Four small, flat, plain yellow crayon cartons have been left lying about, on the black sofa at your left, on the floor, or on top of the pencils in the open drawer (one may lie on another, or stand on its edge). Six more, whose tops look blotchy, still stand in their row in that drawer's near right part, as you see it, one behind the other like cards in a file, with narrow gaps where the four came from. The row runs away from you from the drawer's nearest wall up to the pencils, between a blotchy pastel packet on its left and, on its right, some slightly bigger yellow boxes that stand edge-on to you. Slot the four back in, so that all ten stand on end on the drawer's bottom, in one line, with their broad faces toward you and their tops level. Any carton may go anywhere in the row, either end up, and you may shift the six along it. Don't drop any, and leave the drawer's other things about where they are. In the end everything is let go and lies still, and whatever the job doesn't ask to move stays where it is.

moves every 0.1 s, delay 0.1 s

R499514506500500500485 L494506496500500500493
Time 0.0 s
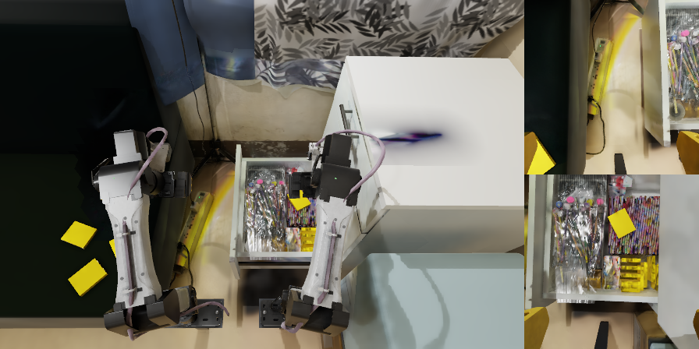C558 R546672345500588547600498503094 L445671345501588548600500499094

R499527513500500500485 L489512493500499500493
R499523510500500500494 L491509494
R497522509 L490506493502499500500
R496524514 L488507491503498500500
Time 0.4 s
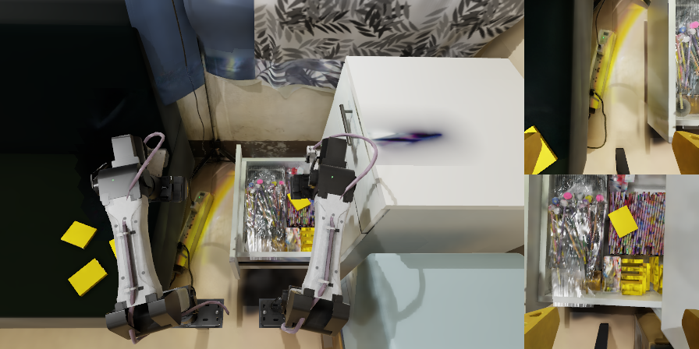C558 R546681349500589546600498504080 L442676343500589545600500501088

R495529514 L486510490502497500500
R496531514 L485512489501496500500
R497532516 L484512489501494500500
R498533516 L485512489501493500500
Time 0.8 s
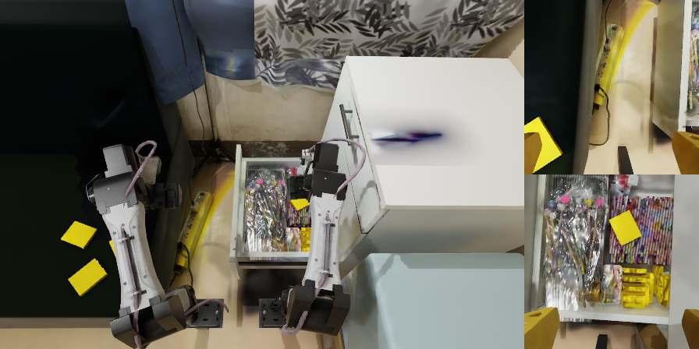C558 R544693355500588547600498505080 L436682339496590543600500508088

R498536517 L484512490501493500500
R499537518 L483513489501492500500
R499536517498501500500 L483514489500492500500
R499536517496498500500 L483514489500491500500
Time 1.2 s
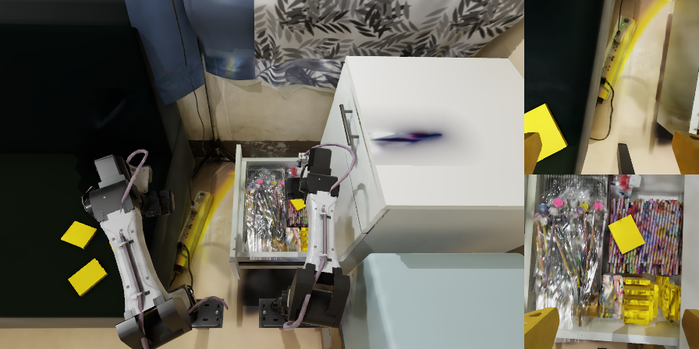C558 R544705361500588547600498504080 L430688335493591540598500518088

R500537518496495499500 L482514489500491501500
R500535518496493498500 L482513489500491501500
R500536517494491498500 L481514488500490501500
R501536518494489498500 L480514488500490501500
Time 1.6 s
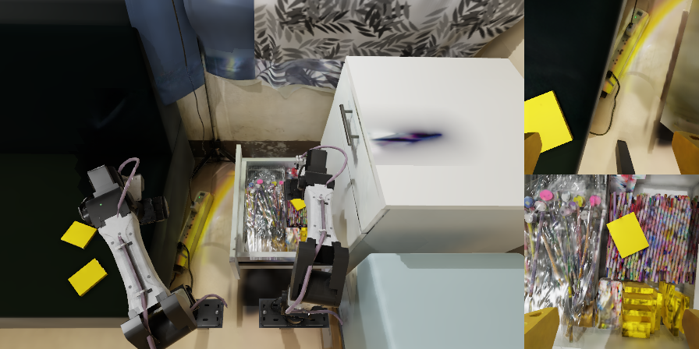C558 R545718366499591541600497509080 L425694332490592538596499527088

R501534520495488498500 L480514487499490501500
R502532522496487498500 L480514488499490501500
R502529525497486499500 L480515488499490501500
R503525528499487500500 L481515488499490501500
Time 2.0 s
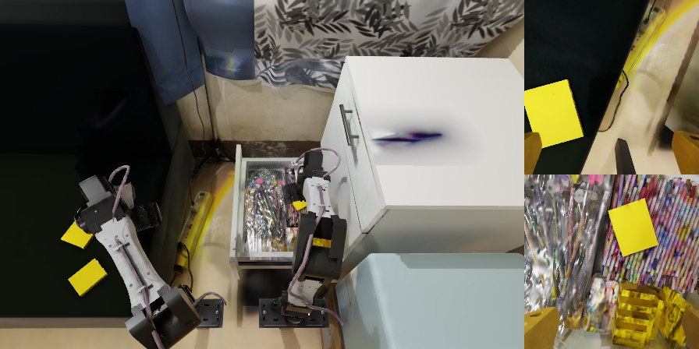C558 R545733370497595530598496522080 L419700328487593534593499538088

R505524530500487500500 L481516487498490501500
R507525530499487501500 L480517487498490501500
R507525529499487501500 L480517488498490500500
R507527528499487501500 L480519488498490500500
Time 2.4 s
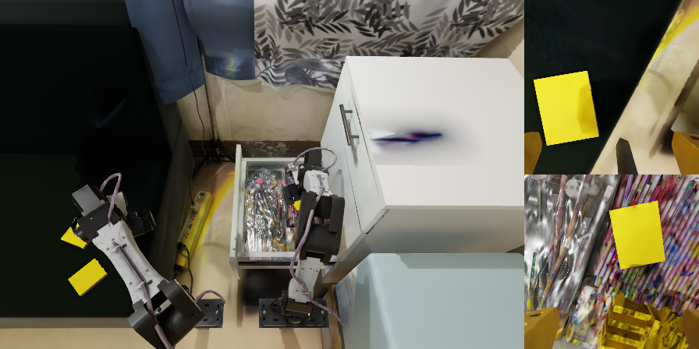C558 R547745376494597523594498534080 L413705324484594531588499547088

R507526528500487501500 L481520488498491500500
R507525527501488502500 L482519488498492500500
R506515522502491502500 L487513492499494500500
R504512519503494502500 L489511494499496500500
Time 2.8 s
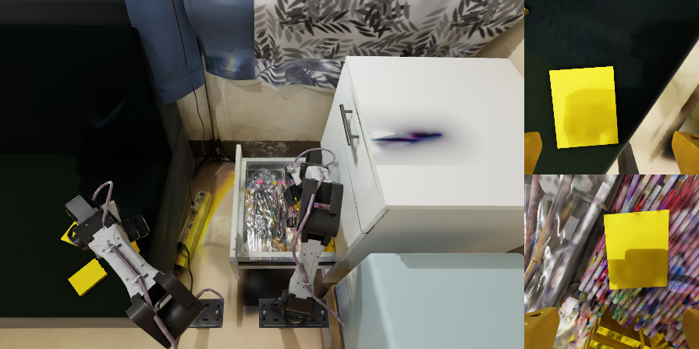C558 R549755380491598517590500544080 L408711321483595527584499554088

R503510518504496502500 L491510495
R503511517504497502500 L491511494
R503511514503498502500 L492509495
R503508514503499502500 L493507496500499501500
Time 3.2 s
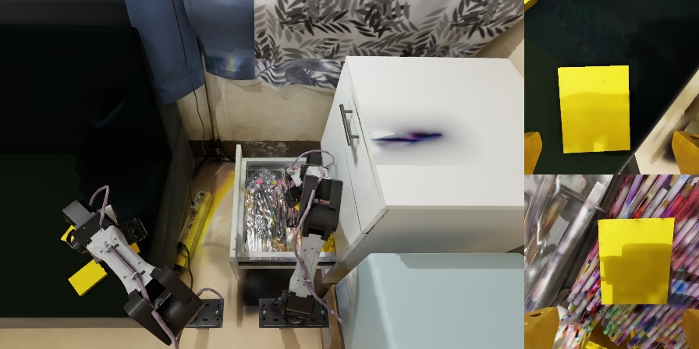C558 R549761382490598516588501548080 L406714319482595526583500556088

R503505515504499502500 L494506498
R503504515504499502500 L495506498
R503504514503500502500 L495506497
R503504514503500502500 L495506497
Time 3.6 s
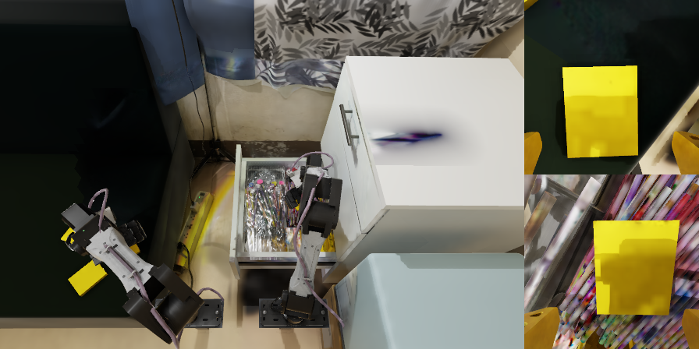C558 R550764383490598516587501549080 L405716319482595526582500557088

R503503514504500502500 L495505498
R503500513504500502500 L496503499
R503498512503500502500 L497502499
R502497511503500502500 L498501500
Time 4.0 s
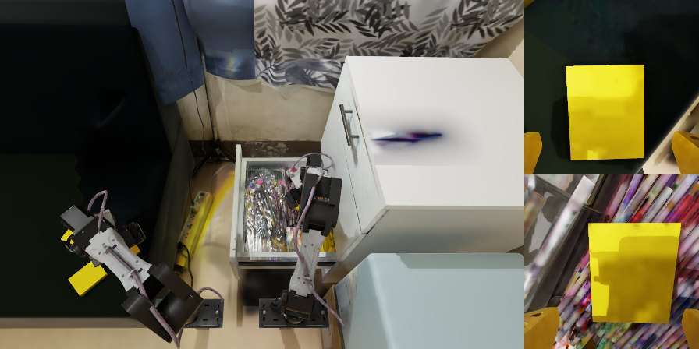C558 R550765383490598516587500549080 L405717318482595526582500557088

R502497511503500502500 L498501500
R501497510503500502500 L498501500
R501497510503500502500
R501498508502500502500
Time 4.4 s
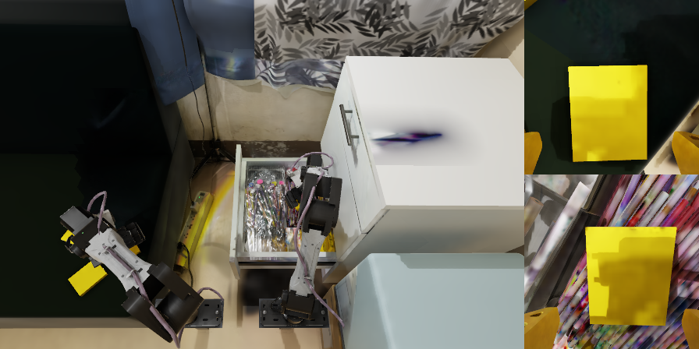C558 R550765385490598518587500549080 L404717318481595526582501557088

R501499505
R500500502
hold
hold
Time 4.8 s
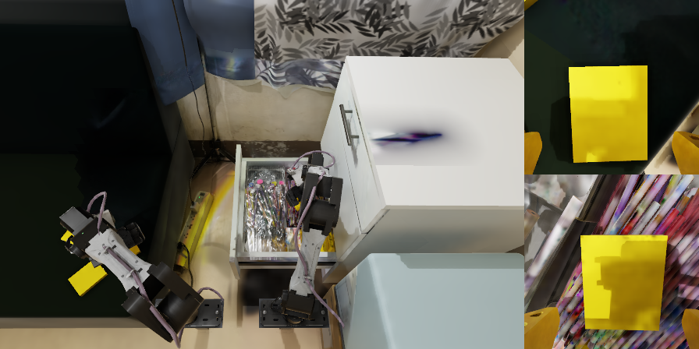C558 R550764386488598519587501549080 L404717318481595526582500557088

hold
hold
R500505502 L499504501500499500500
R500509504 L499509502
R500513505 L499513503
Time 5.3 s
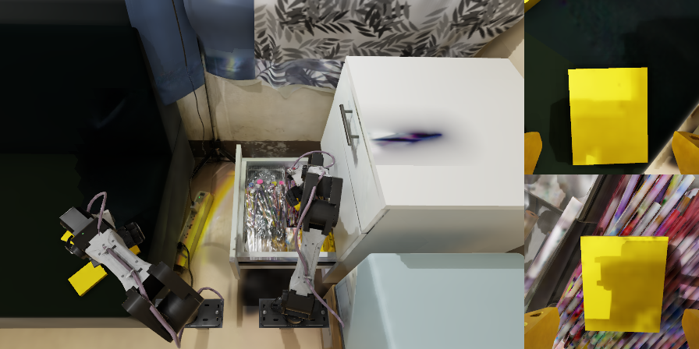C558 R551766386488598519587501549080 L403718319481594527582501557088

R500514504 L500515503499498498500
R500509503 L501510502
R499504502 L501505501
R499500502 L501502501
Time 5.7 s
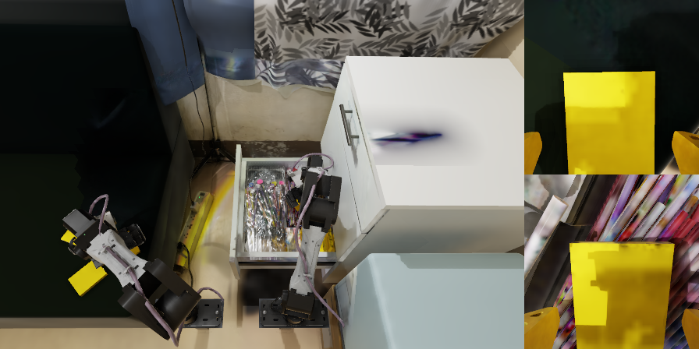C558 R551770387488598518587502549080 L403722319482595526582500557088

R500499503
R499499502
hold
R498507501 L500508502
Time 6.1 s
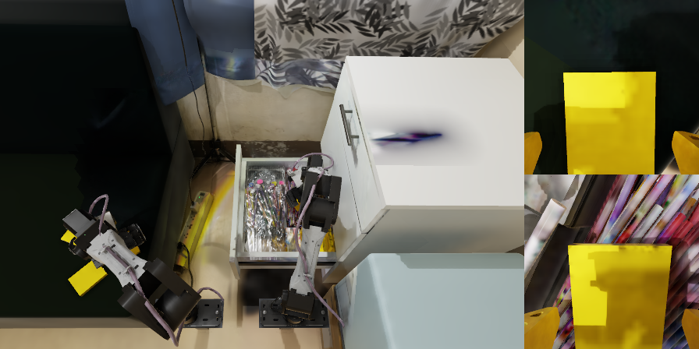C558 R551769387488598518587501549080 L403722319482595526581500558088

R497514502 L499514503
R496516500 L500515501
R496514498499501500500 L501512500
R497506500 L500506500
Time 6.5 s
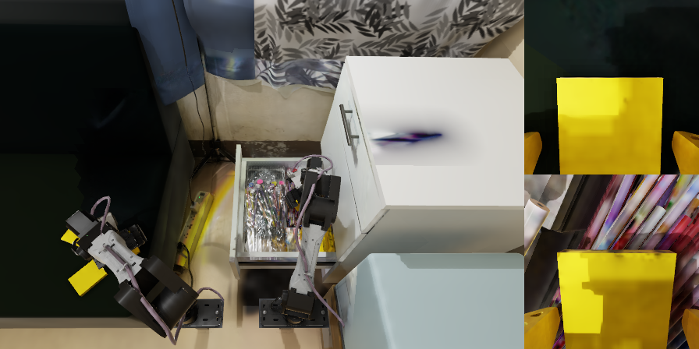C558 R551774388488597519587501549080 L403726319482595526581499559088

R497502499 L500503501
R498503497 L500501501500500501460
R499502497 L501501500499500501460
R499502497 L501500500499500501481
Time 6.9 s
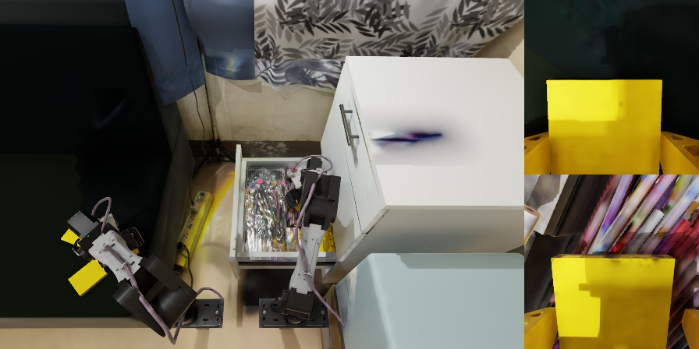C558 R551774389489597520587500549080 L403727320482595527581499559059

R499502497 L501500500499500501489
R498502497 L501500500499500500489
R498502497 L501500499500500500489
R499502497499500500467 L499485500501500502490
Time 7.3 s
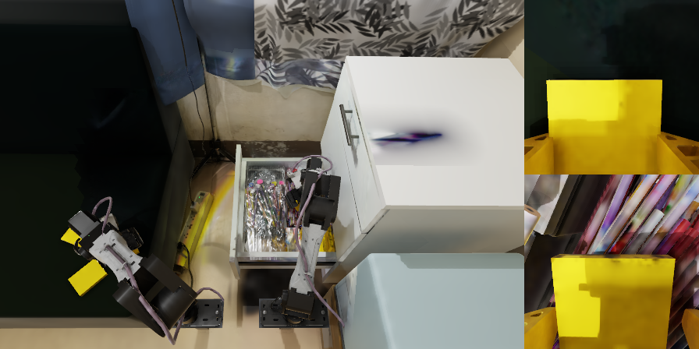C558 R551774389489597520587500549080 L403727320481595526581500559059

R499502497499500500467 L498470500503501504490
R499502497499500500484 L496469501503501505490
R499502497499500500488 L491472505505501507490
R499502497499500500488 L491481504503501505490
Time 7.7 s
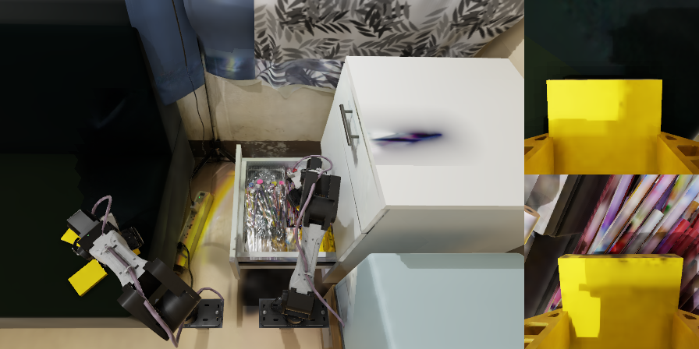C558 R551774389489597520587500549059 L403723319480594527581500559059

R499502497499500500488 L494486502502501503490
R499502497 L494486503502501503490
R499488499 L494488503502500503490
R500474500501500499490 L495493502
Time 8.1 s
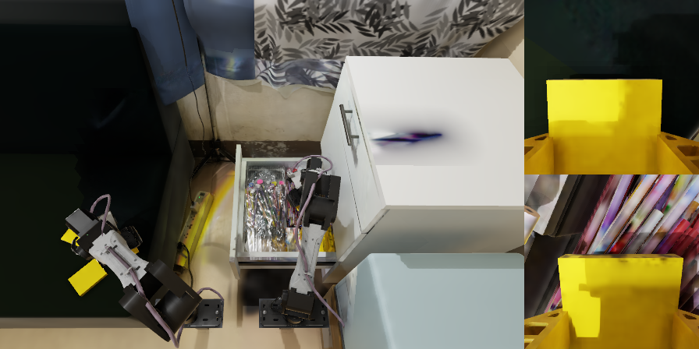C558 R551774389489597520587500549059 L403721320479594527581501559059

R500474502502502499490 L498499500500501500490
R501474505503504499490 L499502500
R501478504504509498490 L500504500
R500481502504513498490 L501506500499501499490
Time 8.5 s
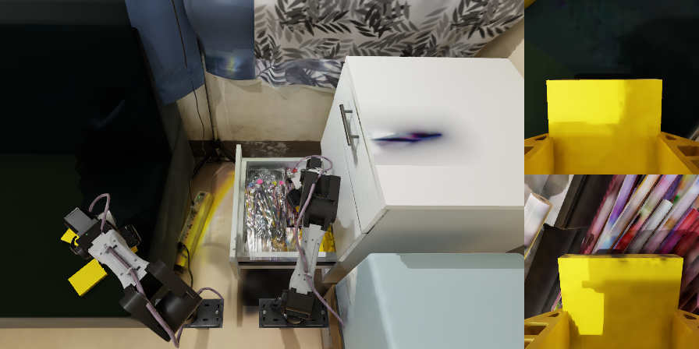C558 R550773386488598517589503546059 L403721320479594527581501559059

R502481502504518498490 L501508499499500498490
R504480506504521498490 L501510498498500498490
R506480506504524498490 L501510498
R508480507504525497490 L501509498
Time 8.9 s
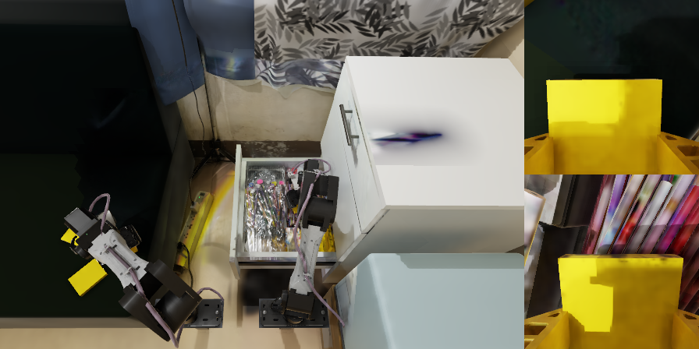C558 R549773385491598518596503529060 L403722320480594527581500559059

R508480506504526497490 L501508498
R509480506504526497490 L501508498
R509480506504526497490 L502504497
R509480506505526497490 L503499497
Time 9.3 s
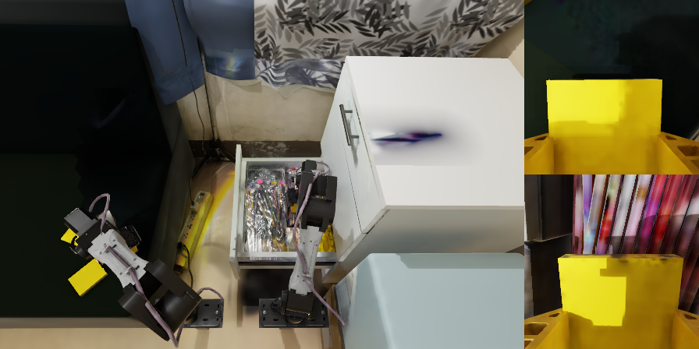C558 R549773385496598518600503505060 L403722320480594527581500559059

R509480506505527496490 L507494496499500498490
R509480506505527496490 L509488496
R510480504504527496490 L511482500502499499490
R510481503503527497490 L512477504505498500490
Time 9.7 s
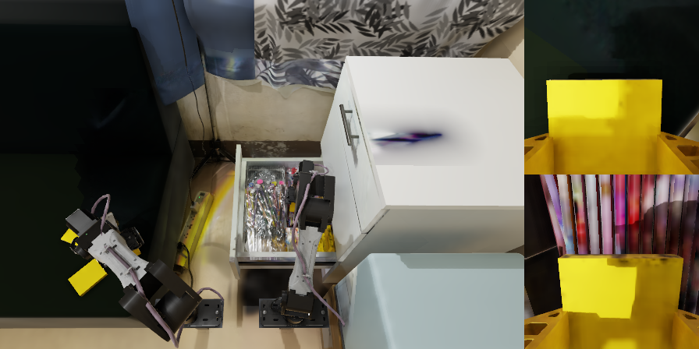C558 R549773384502598518598501481060 L406721318484596524581499558059

R510482503503527497490 L515478506506496498490
R509483503502527497490 L518481508506494496490
R509485505502526496490 L519485510507494495490
R509486507503526496490 L518487511507493494490
